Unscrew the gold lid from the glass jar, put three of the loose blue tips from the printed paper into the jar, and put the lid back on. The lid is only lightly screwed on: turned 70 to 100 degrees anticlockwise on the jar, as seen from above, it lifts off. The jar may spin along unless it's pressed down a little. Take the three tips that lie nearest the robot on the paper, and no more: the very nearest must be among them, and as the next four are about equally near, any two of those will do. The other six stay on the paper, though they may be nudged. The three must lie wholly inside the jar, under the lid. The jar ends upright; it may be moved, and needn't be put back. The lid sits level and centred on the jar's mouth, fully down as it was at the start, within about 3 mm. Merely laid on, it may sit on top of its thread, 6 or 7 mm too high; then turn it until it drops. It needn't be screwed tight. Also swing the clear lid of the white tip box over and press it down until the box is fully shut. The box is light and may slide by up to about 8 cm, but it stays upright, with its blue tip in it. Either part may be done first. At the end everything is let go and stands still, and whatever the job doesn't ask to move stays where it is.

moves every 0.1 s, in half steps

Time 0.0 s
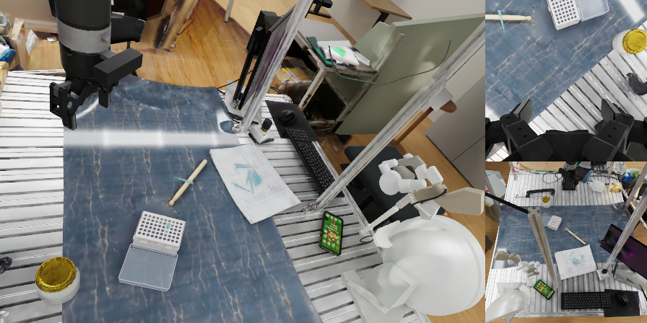C544 R461617368501600499463500407085

R502510487
R500522474
R502550442
R502568419501502502500
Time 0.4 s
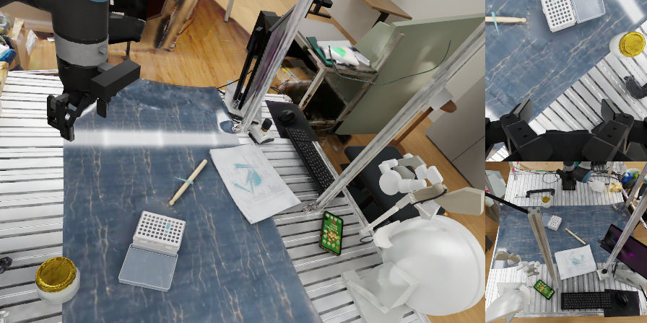C544 R461622361502600499463500407085

R504590395
R502596389
R501604382501502502500
R501604382
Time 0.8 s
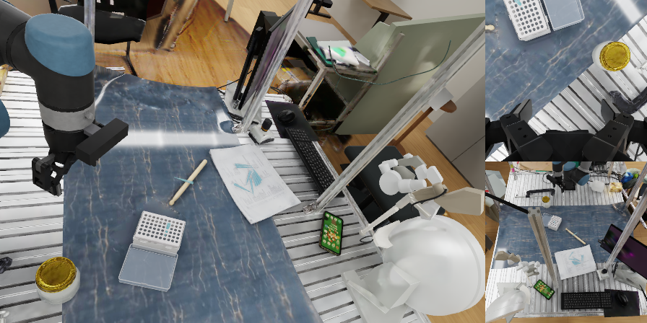C544 R463639341501600499461500408085

R502604381501504502500
R503604383
R501598391501504502500
R501592401
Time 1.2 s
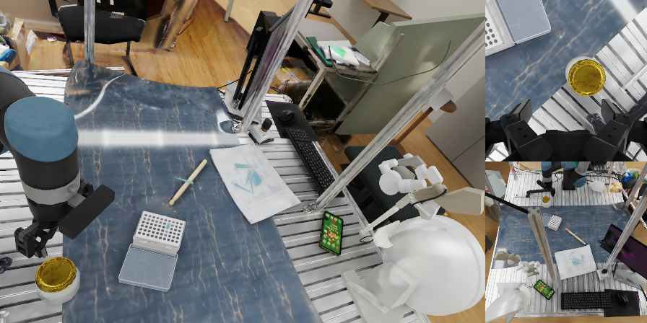C544 R464656320501600499459500409085

R499568430
R499548452
R496524482
R494514494
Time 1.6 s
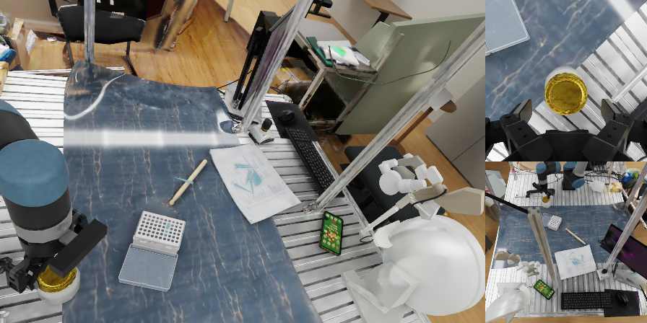C544 R464663311501600499459500409085

R496506505
R496506505
R496504505
R497502502
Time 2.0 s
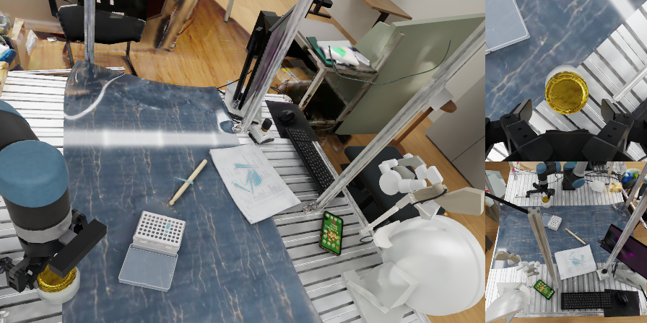C544 R464664311500600500459500409085

hold
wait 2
R500512500
R500524500501502502500
R500542500
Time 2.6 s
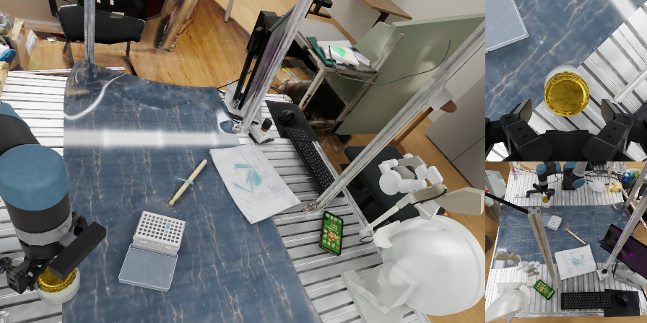C544 R464666311500600500459500409085

R500550500
R500548500
R500540500
R500522500500498500490
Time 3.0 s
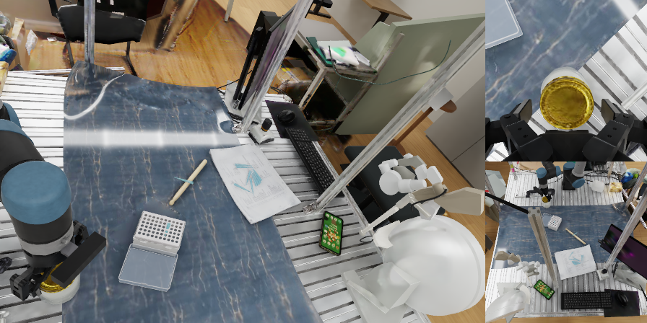C544 R464674311500600500458500409085

R498510501500498500490
R500500500500496500485
R500500500500498500494
R500500500500492500494
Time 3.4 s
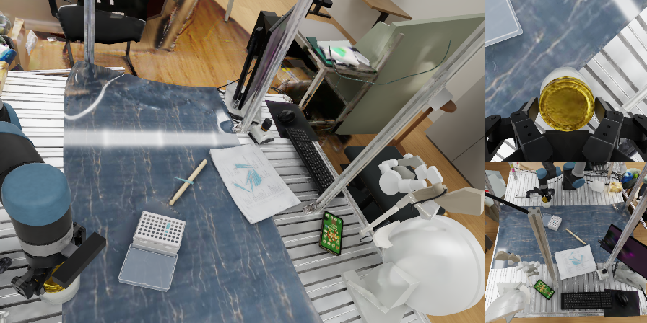C544 R464675311500600500460500408070

R500500500500488500500
R500502500500464500500
R500502500500446500500
R500502500500410500500
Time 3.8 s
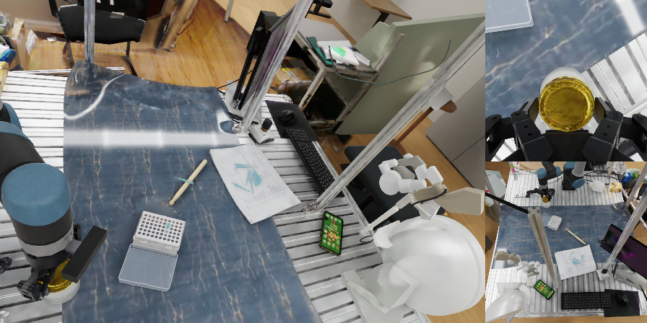C544 R464675311500600500484500401069

R500502500500390500500
R500502500500374500500
R500502500500374500500
R498504501501372502500
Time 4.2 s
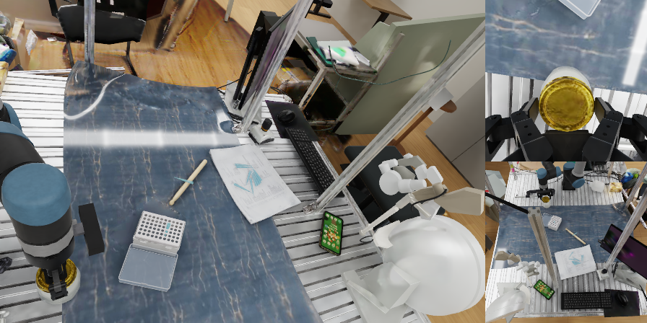C544 R464675311500600500557500418069

R498504501501374502500
R498504501500384500500
R500502500500394500500
R498502501500422500500
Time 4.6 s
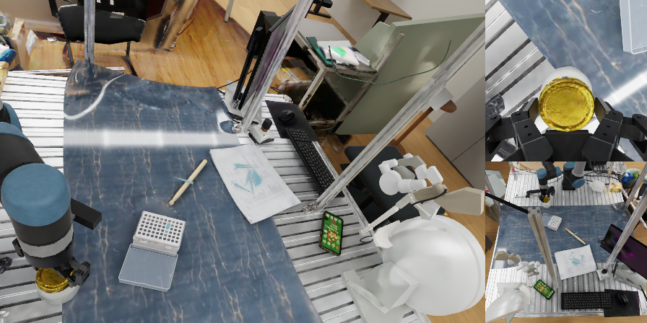C544 R464675311500600500597500475069

R498500501501444502500
R498496501500476500491
R500492500500490500491
R502476499500500500491
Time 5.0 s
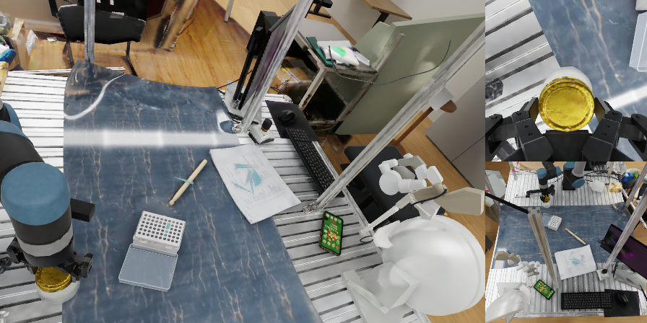C544 R463674311500600500600500492068

R502464499500500500492
R510458489500500500492
R519462481500500500492
R544478457
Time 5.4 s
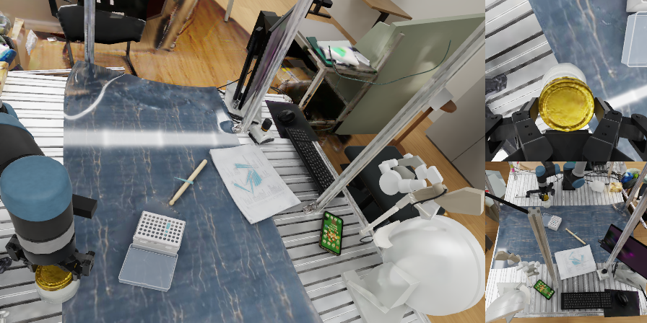C544 R465668309500600501600500492068

R563492438
R579504421
R582504419
R564502435
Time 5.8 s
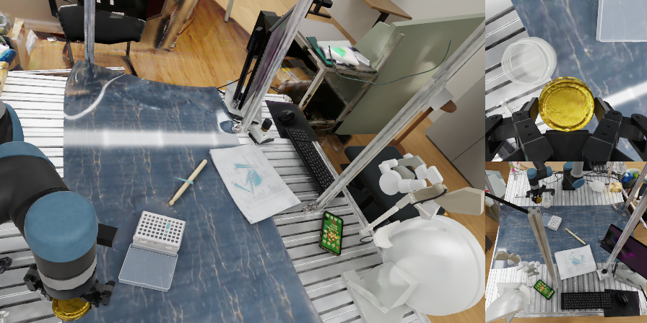C544 R478668297500600501600500492068

R545500454
R520498479
R512498488
R503500498
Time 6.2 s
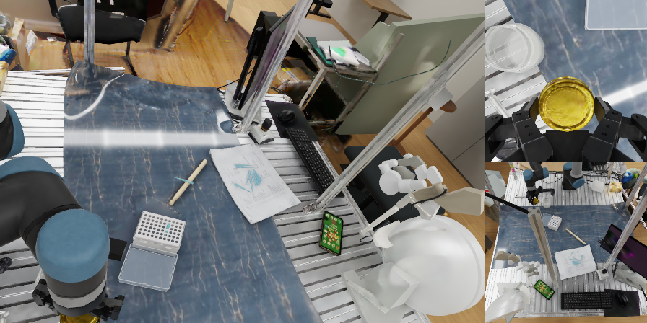C544 R482669293500600501600500492068

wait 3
R502516499
R502532499
R502574499
R500602500
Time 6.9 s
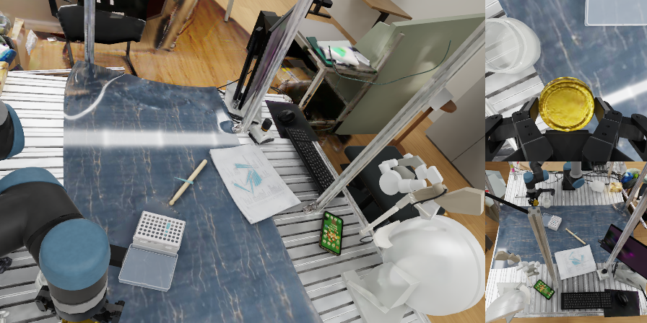C544 R483677292500600500600500492068

R498610501
R498596501
R499566503
R498546504
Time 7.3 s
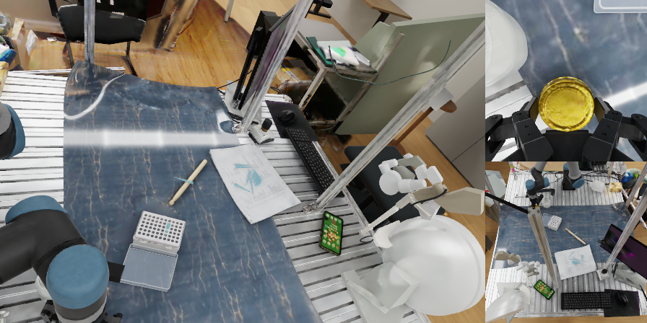C544 R483692292500600500600500492068

R498520504
R497510502
hold
hold
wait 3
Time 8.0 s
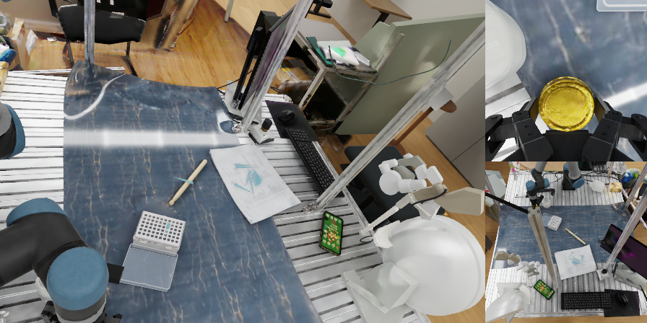C544 R483694292500600500600500492068

R498500501500500500517
R500500500500500500517
R500480500500500500517
R500458500502500499509
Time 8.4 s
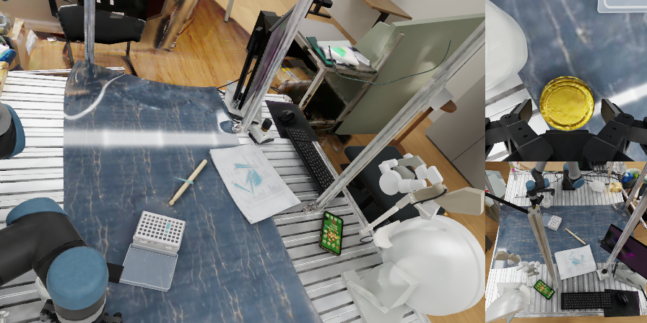C544 R482692293499600501600501492085

R502412499506500499500
R503380498511500498500
R511378519517500497500
R518398541524500497500
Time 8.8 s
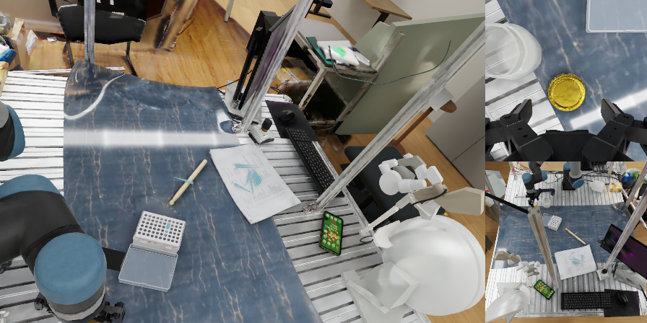C544 R483674295500600509600501492085

R535438591542500496460
R547460623555500494460
R552502642561500493460
R549524634560500494460
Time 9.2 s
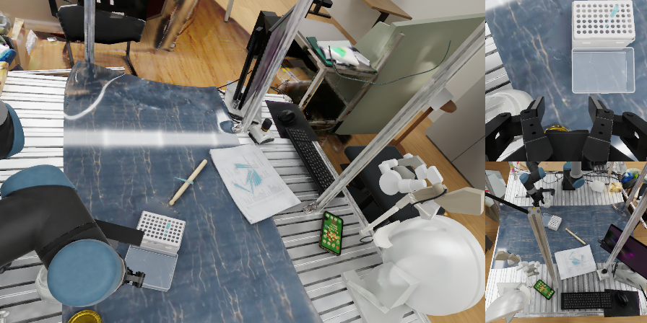C544 R490670316503591542600500492049

R536538597545500496467
R524536565531500497478
R511520526512500500492
R503508512
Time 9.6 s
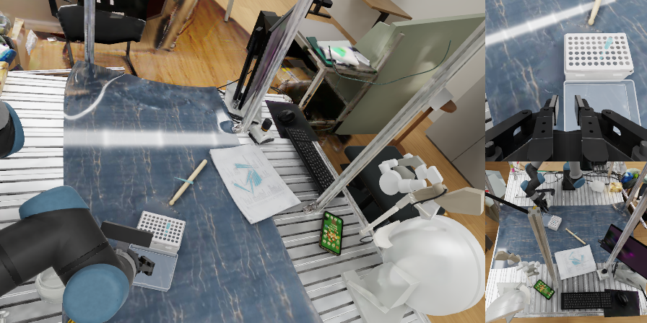C544 R494675327504582557600500492022

hold
hold
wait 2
R502512499496498498500
R502526499493498500500
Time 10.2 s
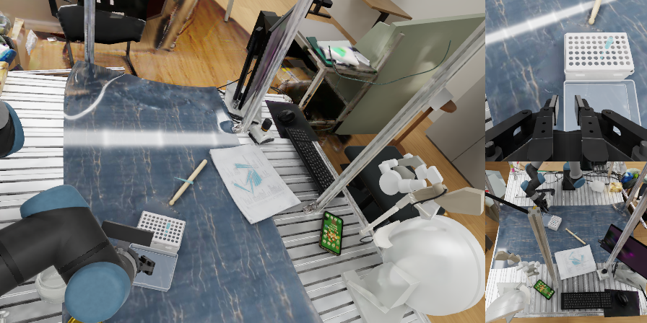C544 R494676327504583556600500492022

R500548500488500500500
R497558502487500501500
R496556500487500501500
R496546500489500502500
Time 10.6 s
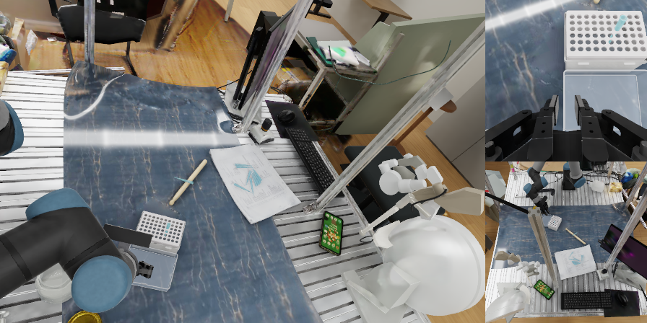C544 R494685327504587549600499493022

R498526501494500501478
R497514502498500501478
R498500501489500502479
R497494499480500503493
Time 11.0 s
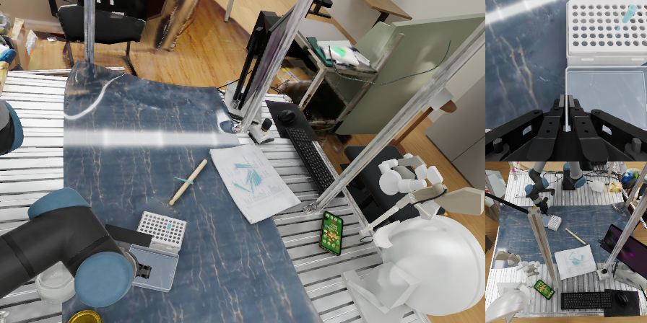C544 R494687327504589545600500492003

R499480498455500504500
R499472498440500506500
R499460503417500506500
R498456508408500507497
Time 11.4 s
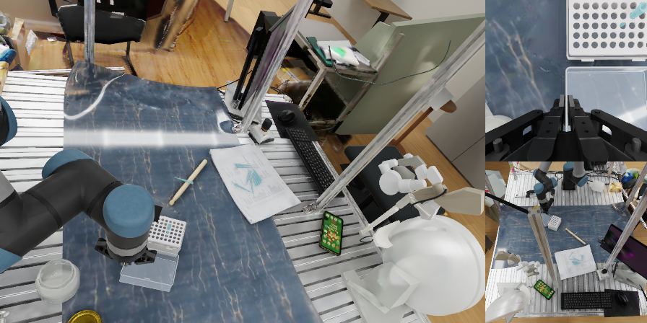C544 R494682327500600506600500493003

R499454517401500507497
R501458521401500507497
R502462527399500508497
R504464533398500506497
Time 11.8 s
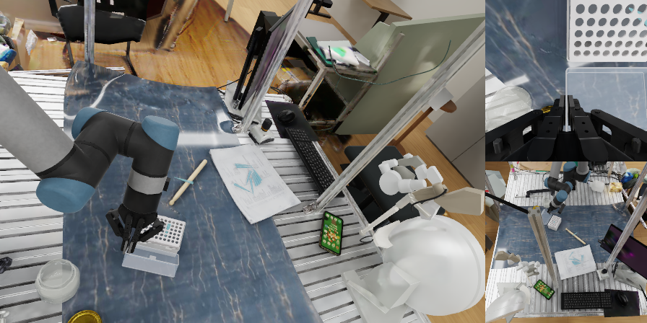C544 R494674331495584445600501493003

R505472539398500506497
R506478544401500507497
R506488541412500505497
R507492538420500504497
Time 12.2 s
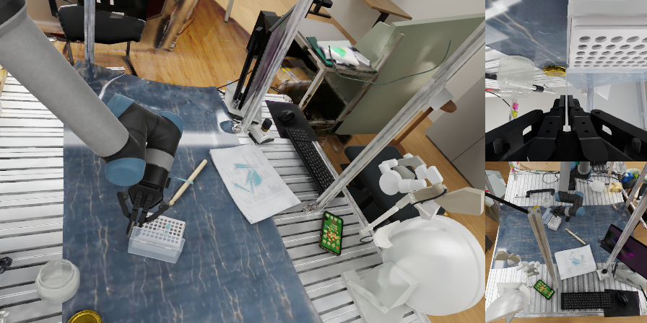C544 R494670338493538408600500492003

R505498527445498503497
R505498520460500503497
R505500511479498501497
R503502505493500500497
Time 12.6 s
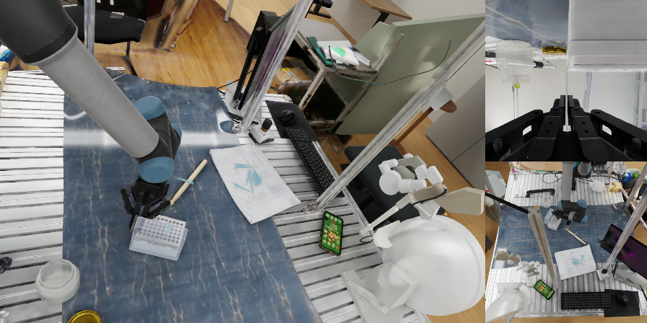C544 R495670341493515401600500492003

hold
hold
hold
R500500500500500500514
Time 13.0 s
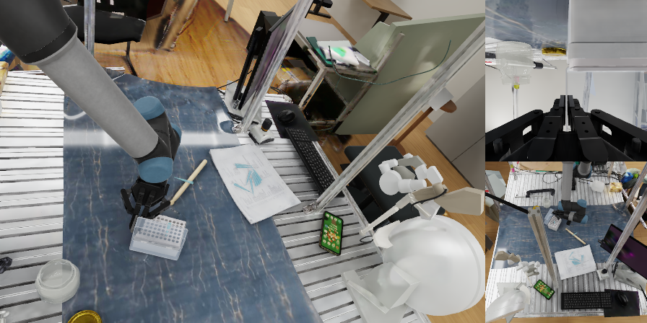C544 R495670341493516402600500493003

R500500500500500500513
R502498518500500500513
R503496536
R506488555504500500500
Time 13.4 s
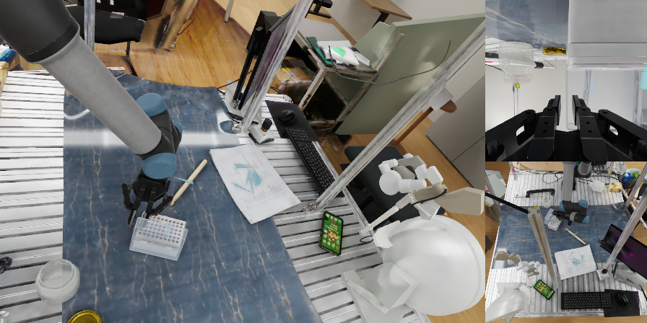C544 R495669345493516402600500493016

R509484560509500499500
R512466542525500499484
R515452521540500497484
R517440497558500495485
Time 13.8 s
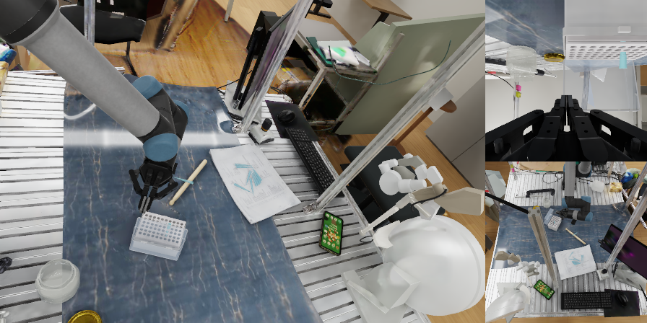C544 R497663352493533406600500493001

R519440489564500494500
R516456462571500494500
R515472444574500495500
R514484431577500495499
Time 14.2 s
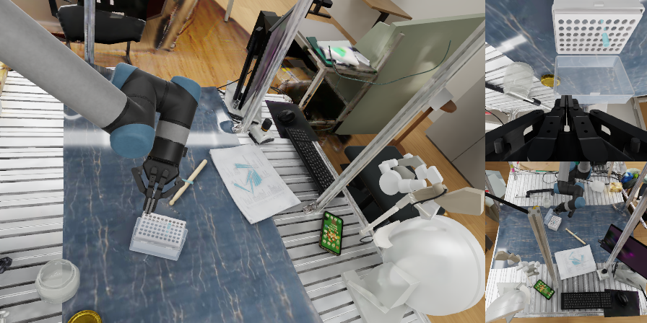C544 R500656345495571430600500493001

R517482431577500495499
R516494438571500494499
R518504445564500494499
R519532462553500495499
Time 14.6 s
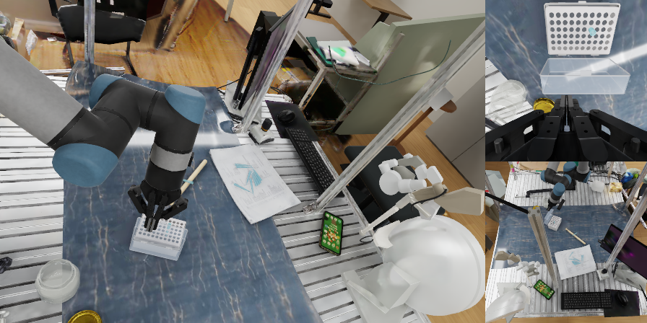C544 R503656335498594467600500493001

R525548473547500497499
R524544509541500498499
R523524538537500499499
R520516567529500498499
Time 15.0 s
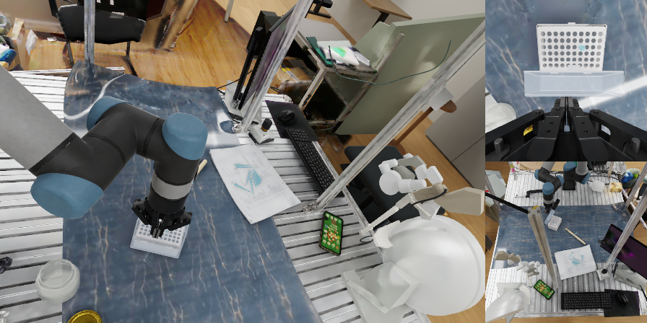C544 R508662338499600492600500493001

R518522576522500498499
R514538576513502499499
R509548572
R505550553
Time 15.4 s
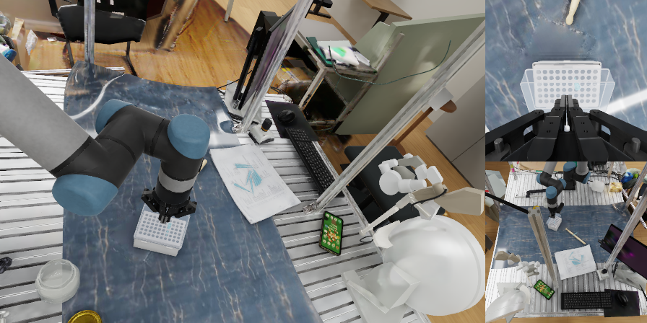C544 R510668351500600500600500492001

R501544537
R500534519
R499528514
R500516507
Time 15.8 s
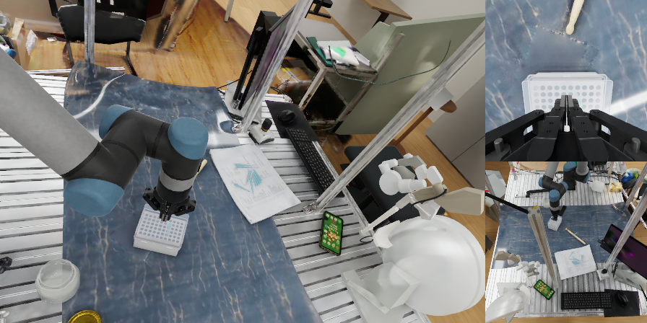C544 R510673355500600500600500492001

R499510503
R498490501
R498476501
R498462501
